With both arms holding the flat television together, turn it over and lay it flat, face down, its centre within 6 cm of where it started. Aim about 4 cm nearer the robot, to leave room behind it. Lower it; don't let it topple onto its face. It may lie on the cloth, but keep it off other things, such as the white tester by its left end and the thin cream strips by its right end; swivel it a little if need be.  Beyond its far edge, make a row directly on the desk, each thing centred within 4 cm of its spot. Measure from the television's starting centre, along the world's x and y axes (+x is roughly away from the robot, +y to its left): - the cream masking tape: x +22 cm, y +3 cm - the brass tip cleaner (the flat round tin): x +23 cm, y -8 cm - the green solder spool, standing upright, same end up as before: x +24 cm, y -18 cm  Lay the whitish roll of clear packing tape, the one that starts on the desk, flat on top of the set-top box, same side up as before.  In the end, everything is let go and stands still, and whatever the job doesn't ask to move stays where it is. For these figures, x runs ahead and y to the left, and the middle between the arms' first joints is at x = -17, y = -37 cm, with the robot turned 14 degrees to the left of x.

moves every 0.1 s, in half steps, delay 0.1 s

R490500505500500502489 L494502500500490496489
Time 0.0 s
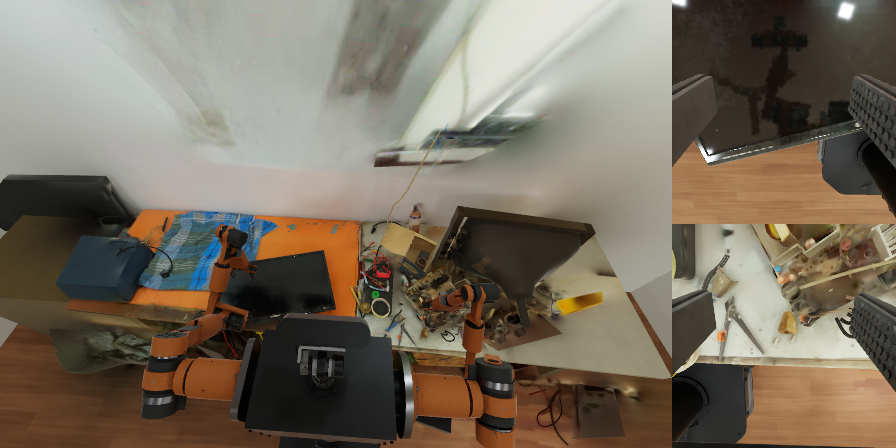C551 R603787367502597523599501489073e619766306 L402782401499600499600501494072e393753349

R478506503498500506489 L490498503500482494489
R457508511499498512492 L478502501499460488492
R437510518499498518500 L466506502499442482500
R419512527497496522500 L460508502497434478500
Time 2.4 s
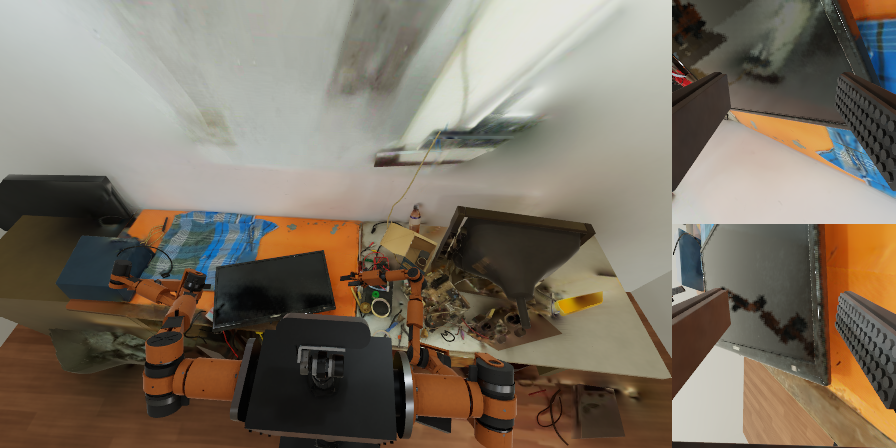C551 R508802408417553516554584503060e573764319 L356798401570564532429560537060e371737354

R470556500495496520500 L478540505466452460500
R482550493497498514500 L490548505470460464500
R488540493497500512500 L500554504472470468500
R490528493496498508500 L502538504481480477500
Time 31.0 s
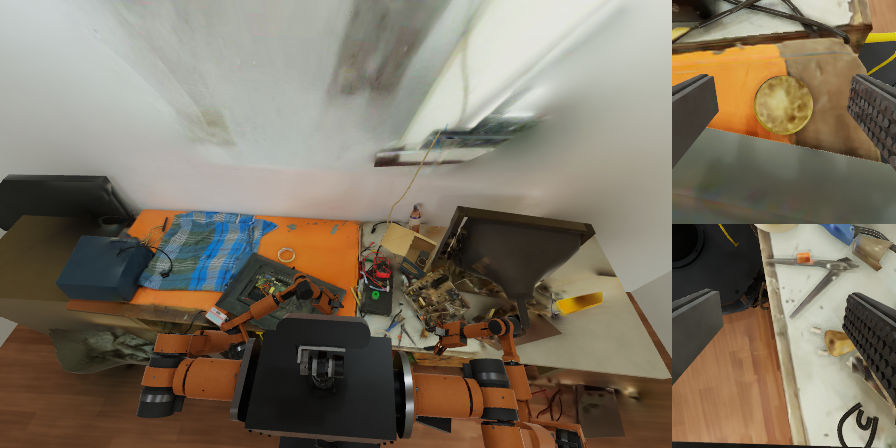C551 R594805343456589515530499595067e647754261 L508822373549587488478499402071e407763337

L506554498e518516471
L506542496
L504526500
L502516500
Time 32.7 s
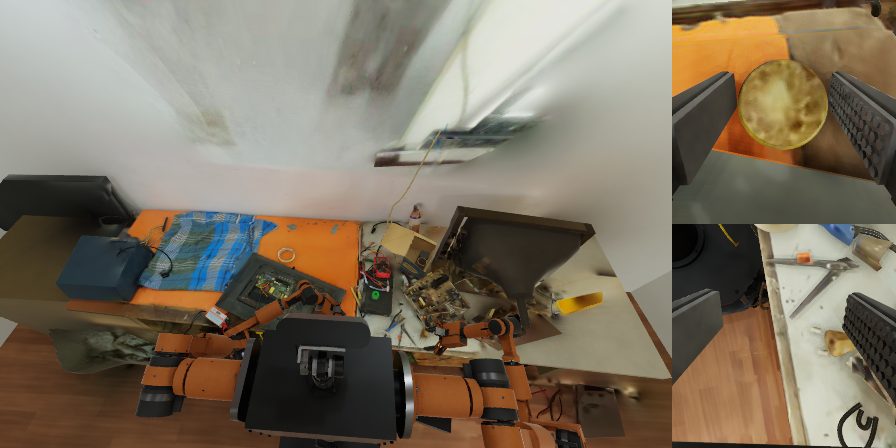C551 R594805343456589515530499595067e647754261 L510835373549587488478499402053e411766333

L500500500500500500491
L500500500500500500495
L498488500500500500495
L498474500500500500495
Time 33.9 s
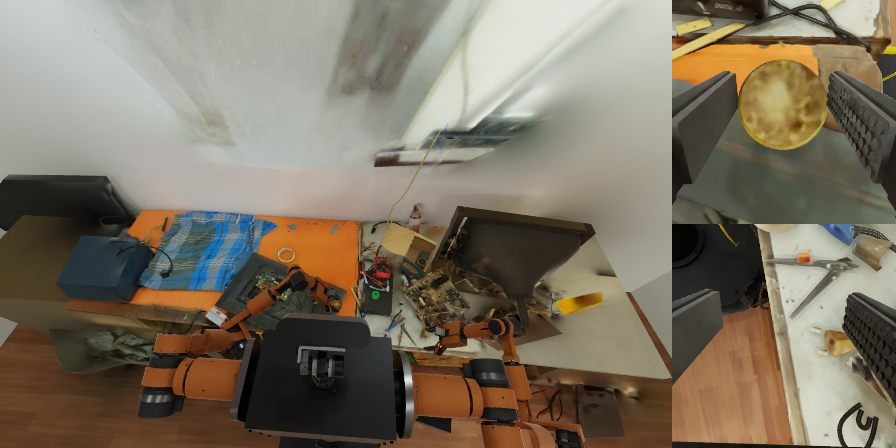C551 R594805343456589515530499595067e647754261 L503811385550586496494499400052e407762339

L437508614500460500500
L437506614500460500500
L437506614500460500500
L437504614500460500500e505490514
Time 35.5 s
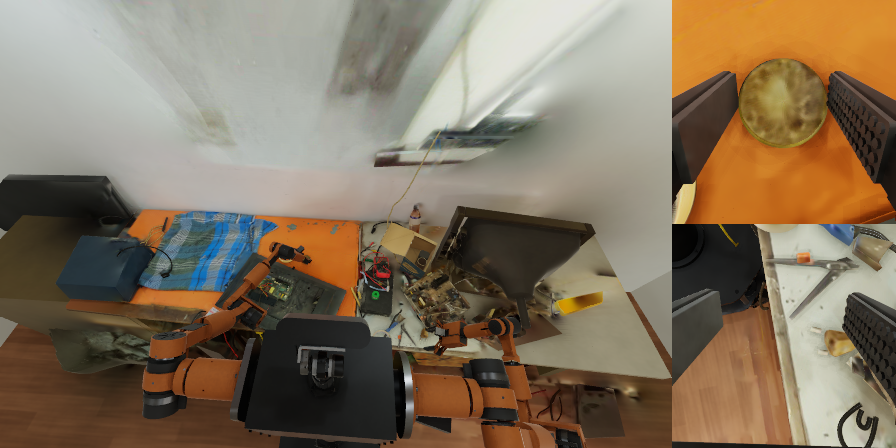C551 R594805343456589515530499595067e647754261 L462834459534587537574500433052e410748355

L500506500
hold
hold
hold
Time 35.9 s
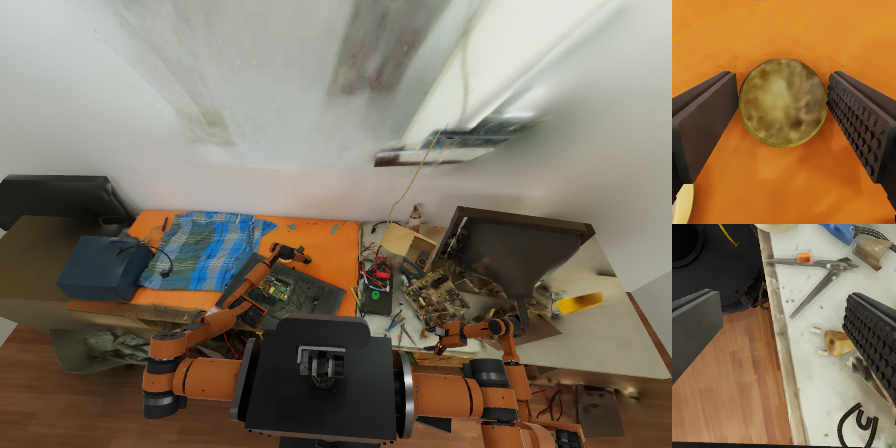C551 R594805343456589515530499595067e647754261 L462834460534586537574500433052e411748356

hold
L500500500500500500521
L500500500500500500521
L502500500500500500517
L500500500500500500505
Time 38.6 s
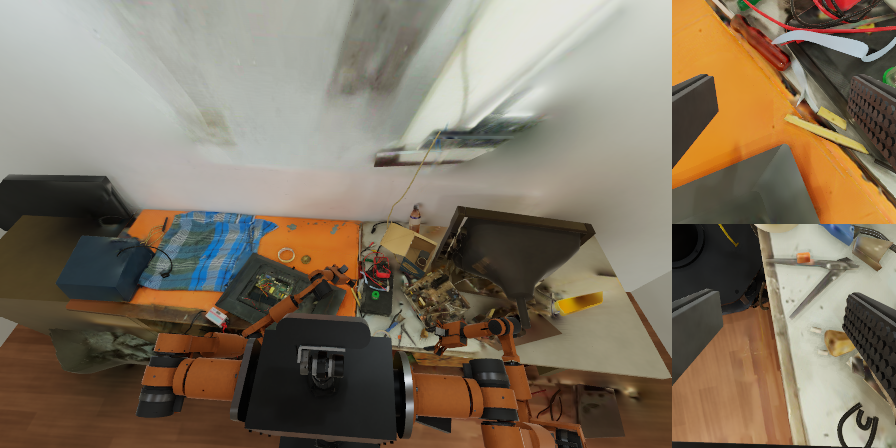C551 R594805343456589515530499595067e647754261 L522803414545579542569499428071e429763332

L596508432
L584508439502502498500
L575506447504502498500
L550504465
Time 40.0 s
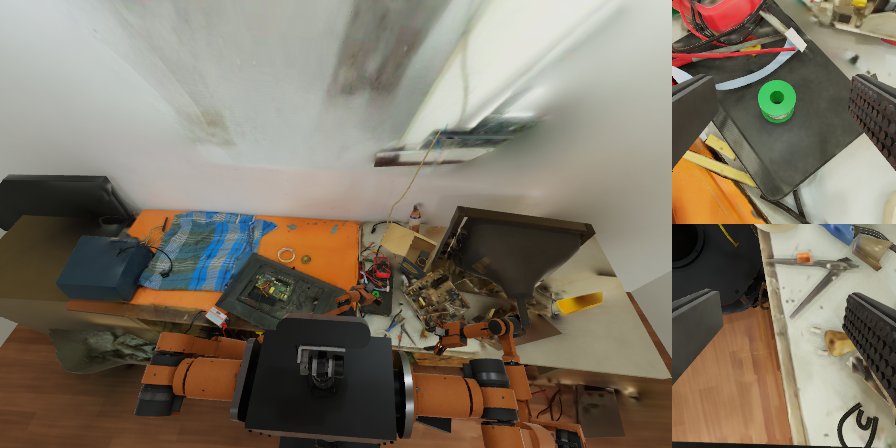C551 R594805343456589515530499595067e647754261 L548807398548576543568499426069e441761326

L516560525500500500491
L513552517500500500491
L509540509500500500491
L504526504500500500494
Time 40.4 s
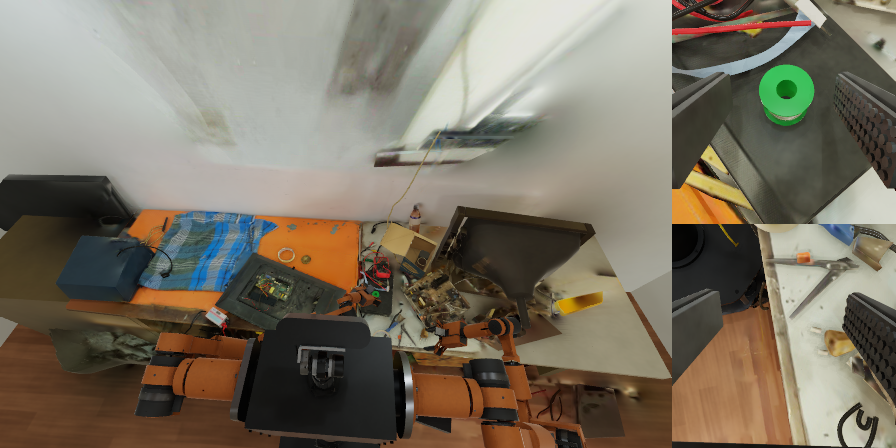C551 R594805343456589515530499595067e647754261 L549819401548577543568499426057e442761327

L502516502
L500508500
hold
hold
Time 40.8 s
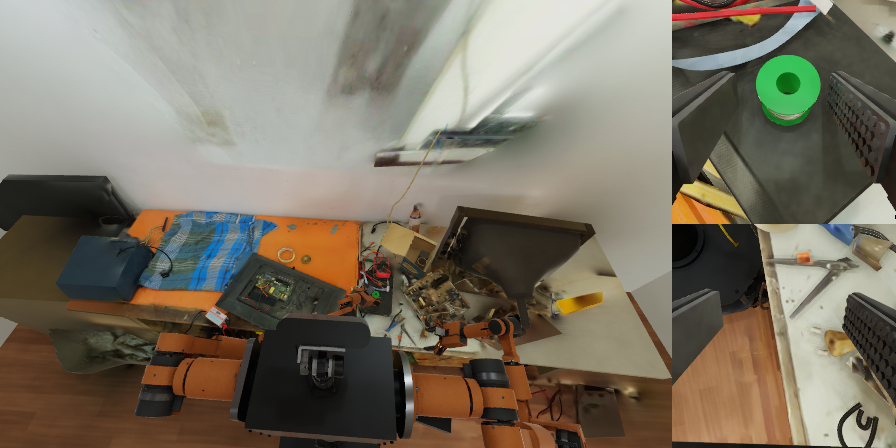C551 R594805343456589515530499595067e647754261 L550822402548577543568499426052e443760327

hold
L506496502500500500495
L510492503500500500495
L506494502500502500491
L502498500500502500491
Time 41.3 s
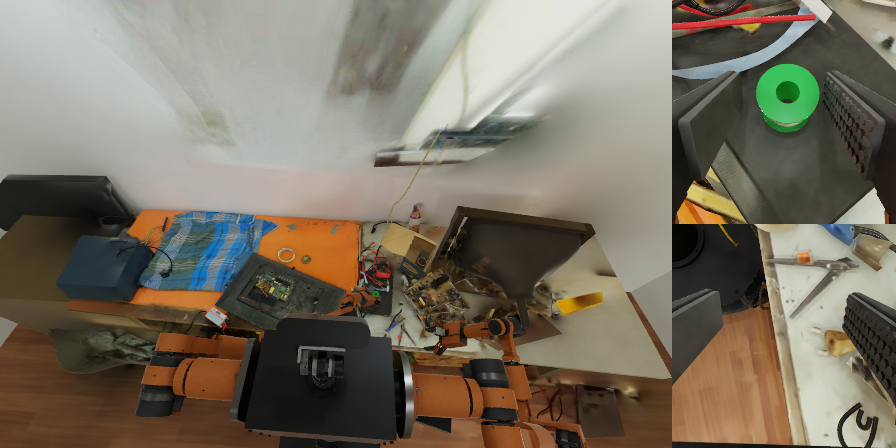C551 R594805343456589515530499595067e647754261 L551821402548577543568499426046e443759328

L500500500500500500491
L500500500500500500491
L500500500500500500491
L500500500500500500491
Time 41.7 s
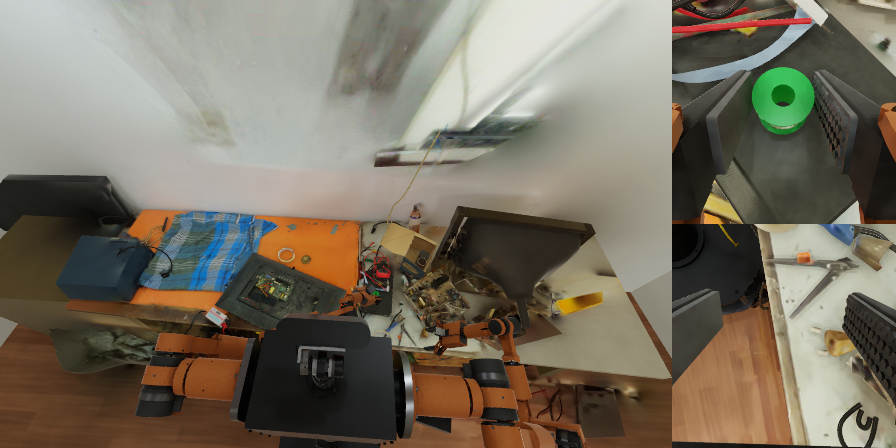C551 R594805343456589515530499595067e647754261 L551821402548577543567499426034e443759329

L500500500500500500491
L500500500500500500495
L498486498500500500495
L498474496500500500495
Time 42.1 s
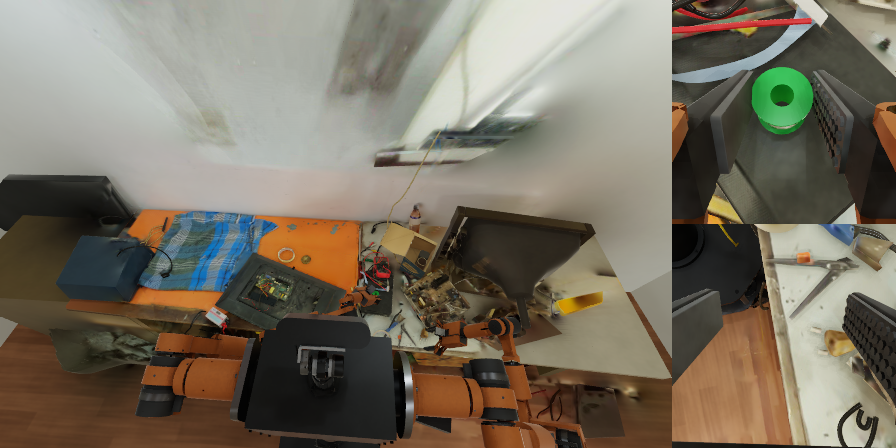C551 R594805343456589515530499595067e647754261 L551821402548577543567499426033e443759329

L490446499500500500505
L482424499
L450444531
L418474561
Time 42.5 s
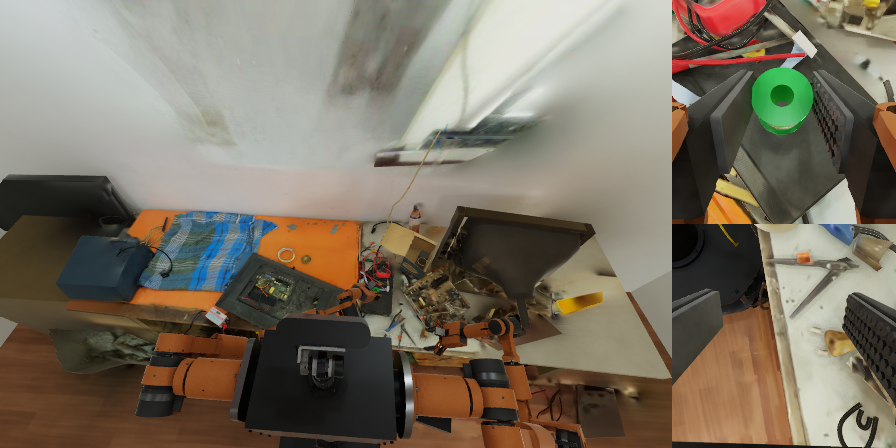C551 R594805343456589515530499595067e647754261 L549808402549576543567498426033e440759331

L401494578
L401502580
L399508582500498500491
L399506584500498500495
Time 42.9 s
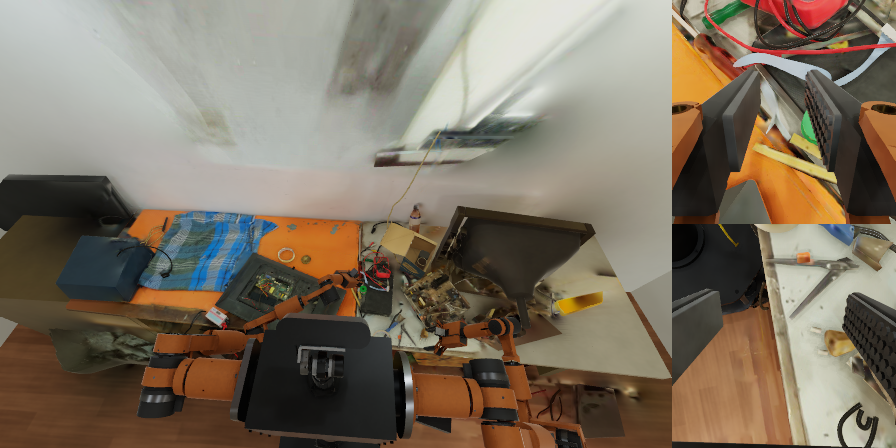C551 R594805343456589515530499595067e647754261 L529808418548577543567499426026e427760338

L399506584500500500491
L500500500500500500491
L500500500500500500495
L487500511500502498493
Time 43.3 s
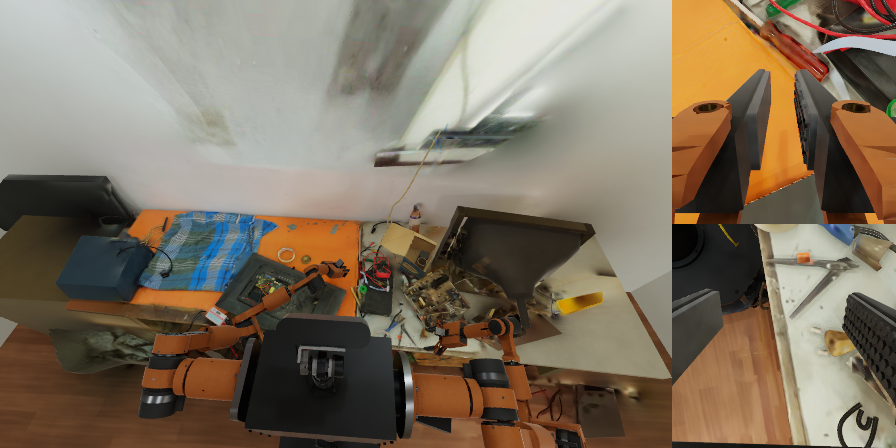C551 R594805343456589515530499595067e647754261 L517808427548577543567499426012e417758343

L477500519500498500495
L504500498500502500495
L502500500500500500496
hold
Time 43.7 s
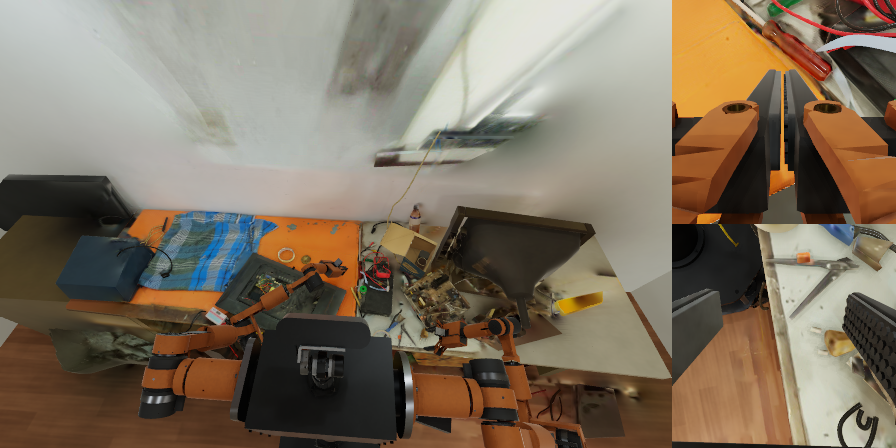C551 R594805343456589515530499595067e647754261 L514809429548577543567499426001e416758344

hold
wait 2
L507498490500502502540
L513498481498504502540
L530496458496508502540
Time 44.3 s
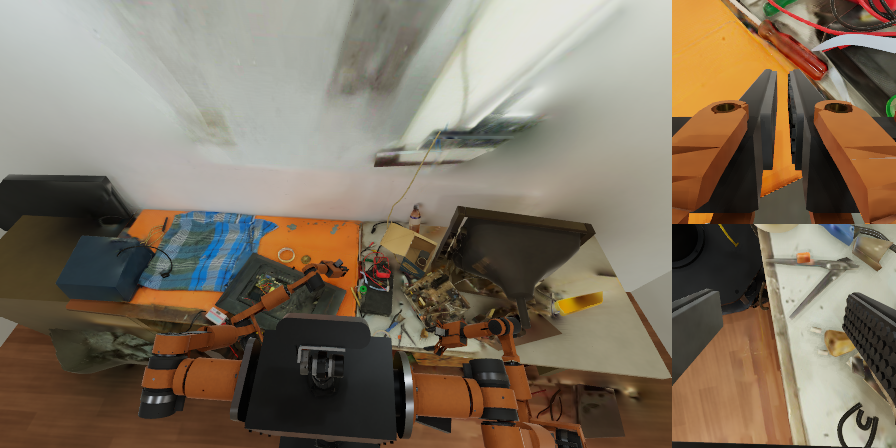C551 R594805343456589515530499595067e647754261 L515809428548577542567500425016e417758344

L545492441496512504531
L554490431496514506518
L556490426496516506510
L550490433496514504500
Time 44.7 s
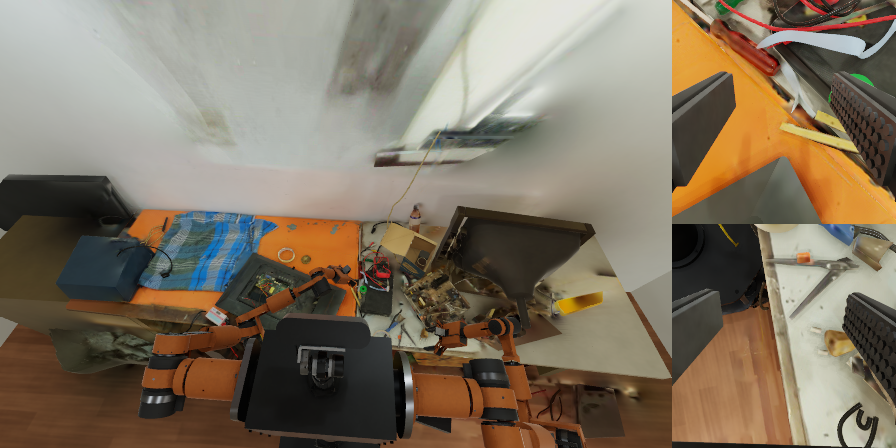C551 R594805343456589515530499595067e647754261 L524807416548580536560500420056e422758343

L541492443496510504500
L528494462498508504500
L517496479
L507498492e513504487
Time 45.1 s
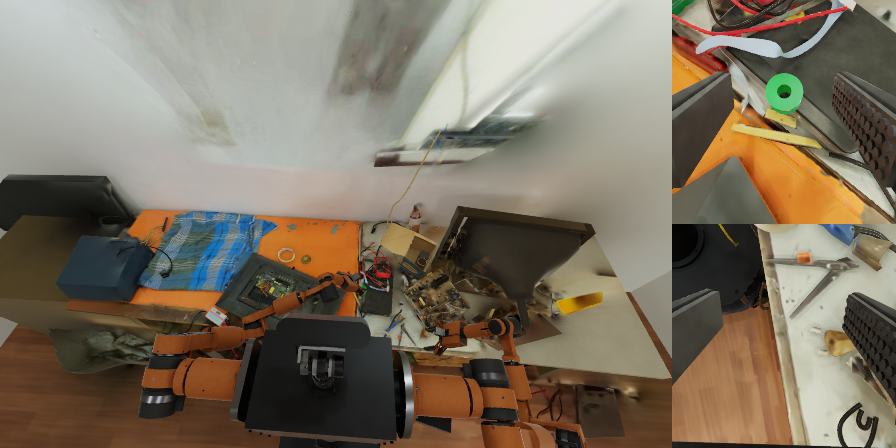C551 R594805343456589515530499595067e647754261 L532806406548582531554500416057e427757342

Le511504489
hold
hold
hold
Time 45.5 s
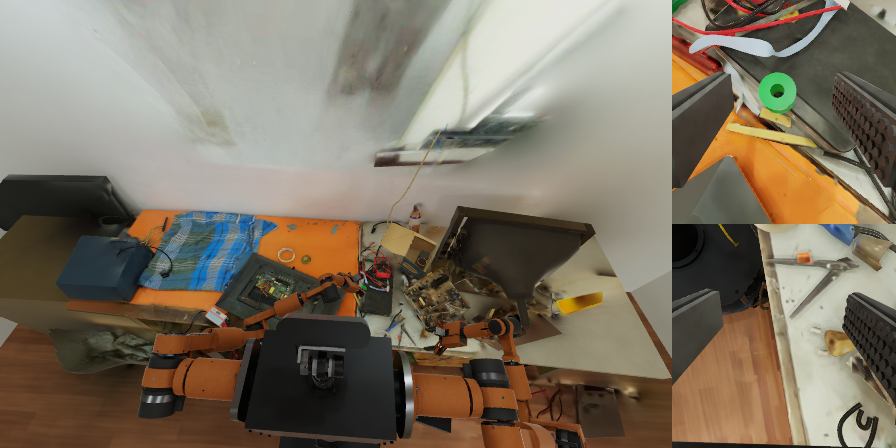C551 R594805343456589515530499595067e647754261 L533806405548582530554500416057e428758341

L506514506
L513528509
L517544515
L521556519
L517550513
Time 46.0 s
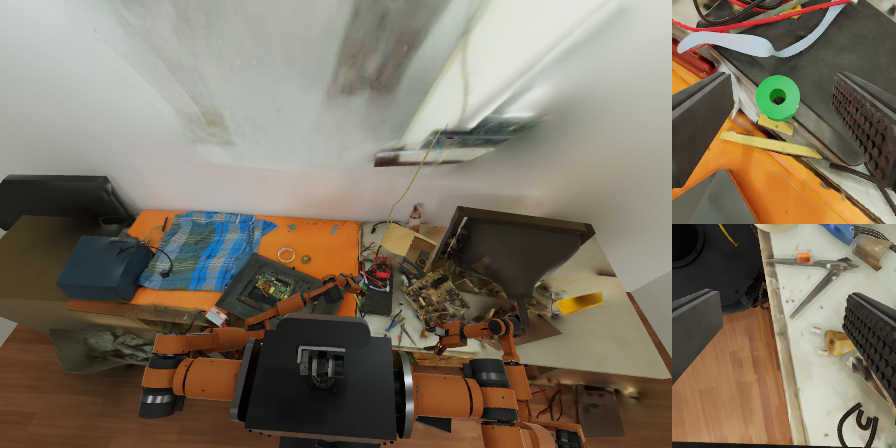C551 R594805343456589515530499595067e647754261 L535813407548582530554499416057e430757341

L510540505
L504526502
L502516502
L500508500
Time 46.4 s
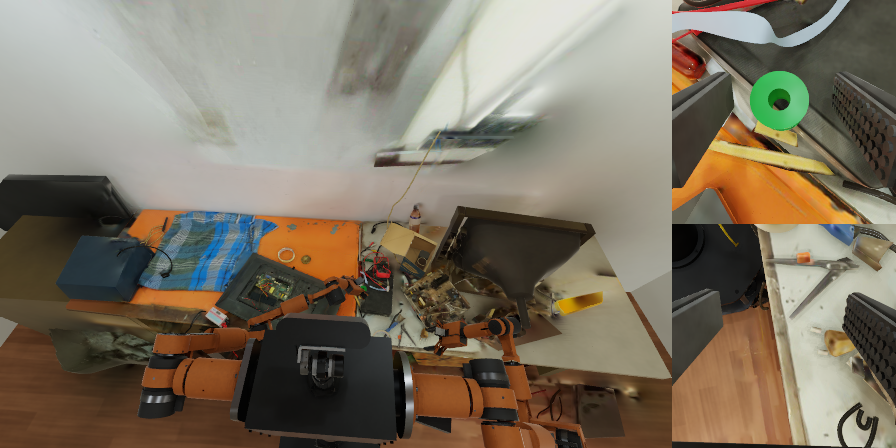C551 R594805343456589515530499595067e647754261 L537820408548582530554500416057e432757340

hold
hold
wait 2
L500500500500500500495
L500500500500500500495
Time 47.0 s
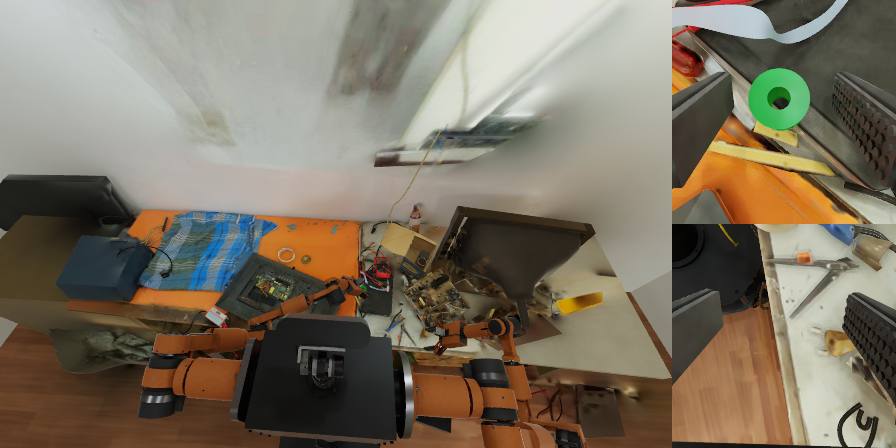C551 R594805343456589515530499595067e647754261 L537821408548582530554500416056e432757340

L500500500500500500495
L500500500500500500491
L500500500500500500495
L500500500500500500491
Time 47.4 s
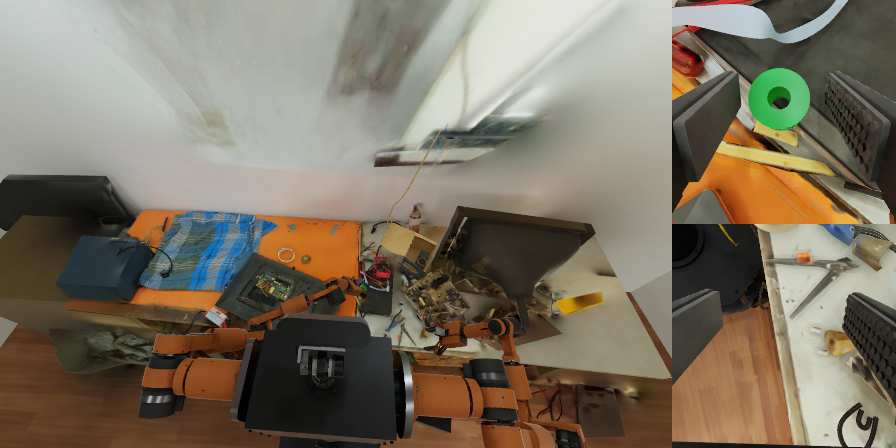C551 R594805343456589515530499595067e647754261 L537821408548582530554500416047e432757340

L500500500500500500491
L500500500500500500495
L500500500500500500491
L500500500500500500491
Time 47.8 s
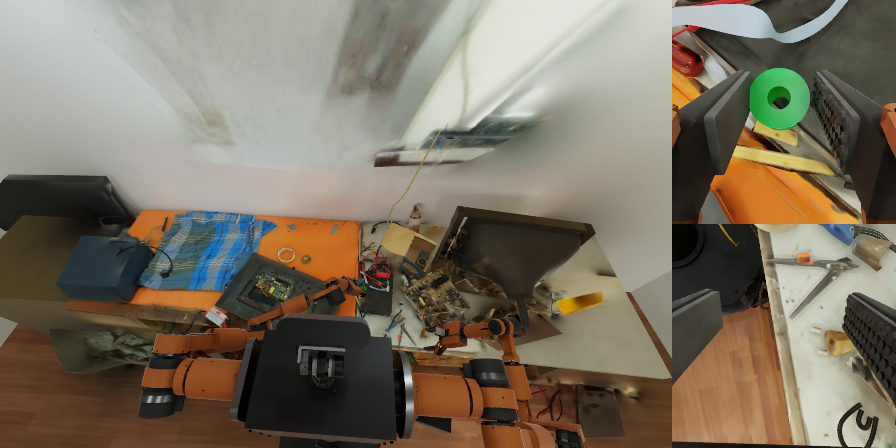C551 R594805343456589515530499595067e647754261 L537821408548582530554500416036e432757340

L500500500500500500491
L500500500500500500491
L500500500500500500495
L500500500500500500495
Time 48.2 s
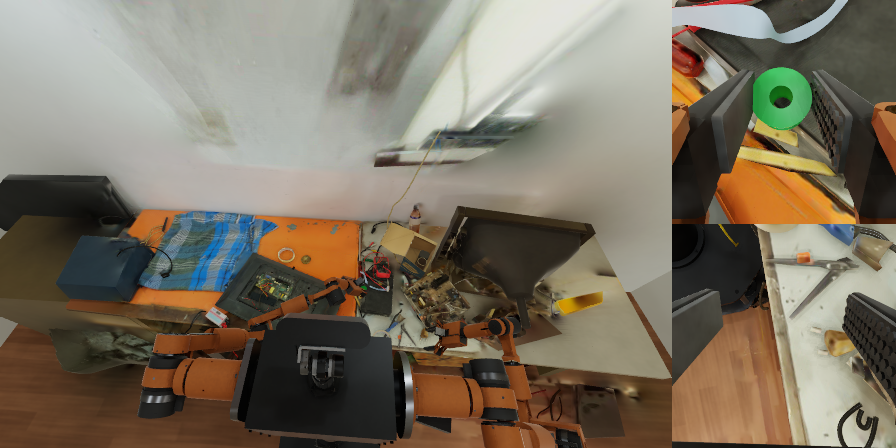C551 R594805343456589515530499595067e647754261 L537821408548582530554500416032e432757340

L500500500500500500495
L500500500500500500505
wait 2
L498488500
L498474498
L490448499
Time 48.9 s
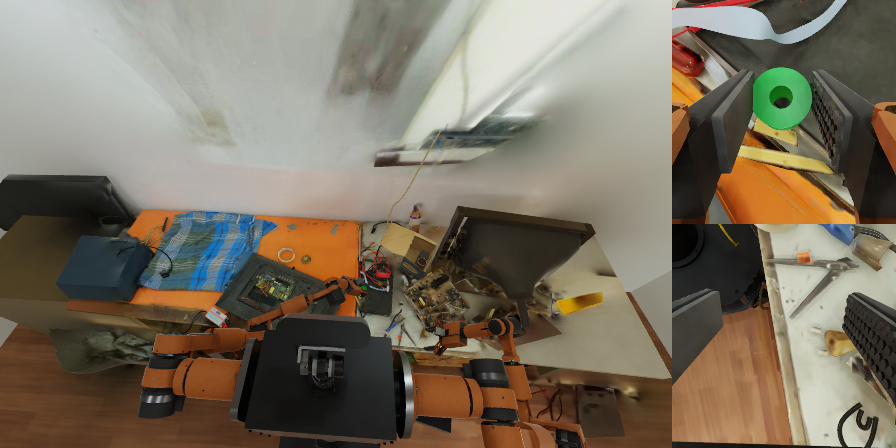C551 R594805343456589515530499595067e647754261 L537820408548582530554500416032e432757340

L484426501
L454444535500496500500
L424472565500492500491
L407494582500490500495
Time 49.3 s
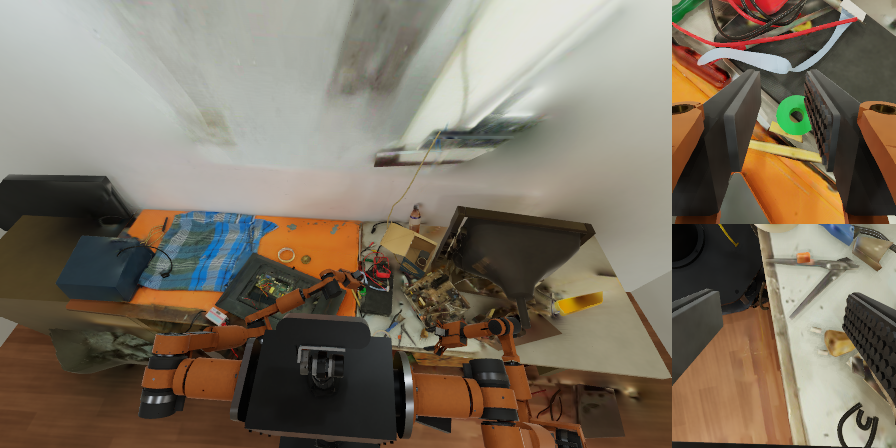C551 R594805343456589515530499595067e647754261 L531807412549582531555499416025e428756343

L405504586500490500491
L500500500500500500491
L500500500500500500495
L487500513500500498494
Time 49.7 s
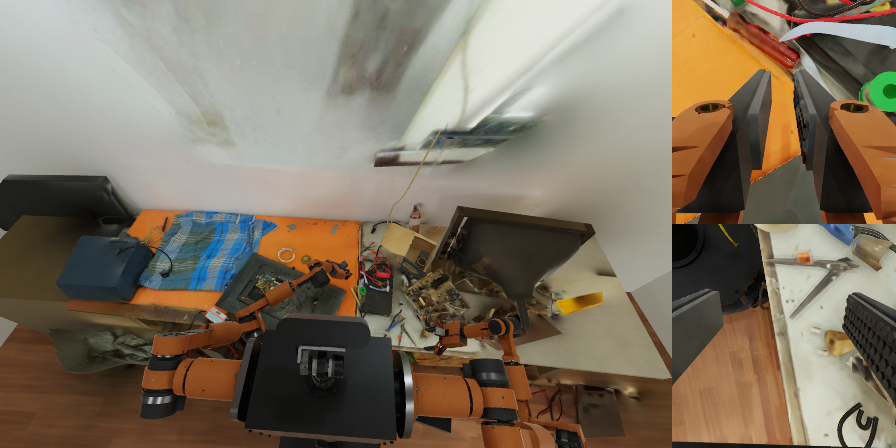C551 R594805343456589515530499595067e647754261 L521807422547582533558499419012e421755347

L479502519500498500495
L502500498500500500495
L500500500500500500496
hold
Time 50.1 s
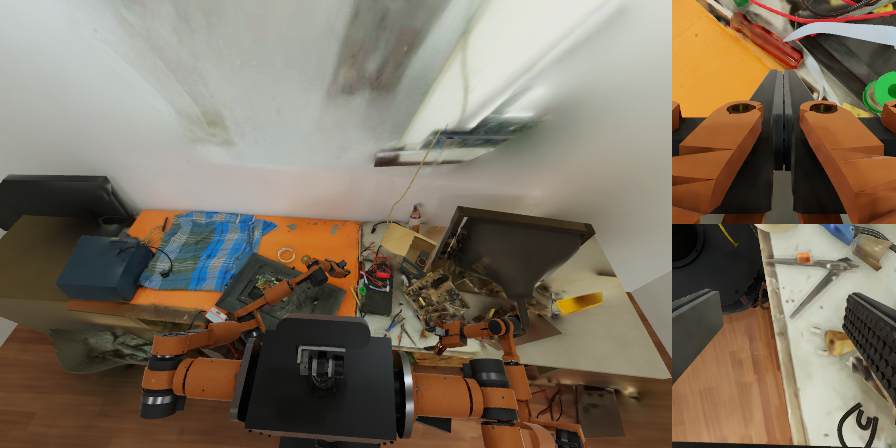C551 R594805343456589515530499595067e647754261 L518808424547582533559499419000e420755348

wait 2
L509500487500500502540
L519498477498502504540
L537496454496504506540
L554494437494506506531
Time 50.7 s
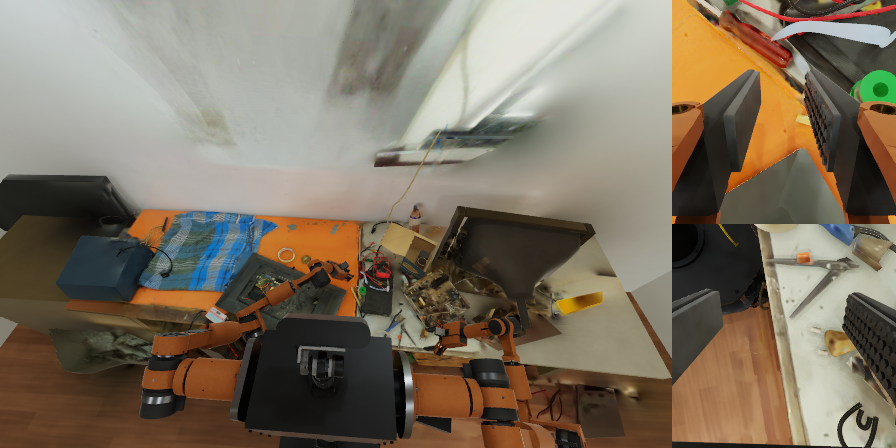C551 R594805343456589515530499595067e647754261 L521808420545583532558500418033e423754347

L556492434494506506518
L552494441494506506510
L535496458496504504500
L522496475
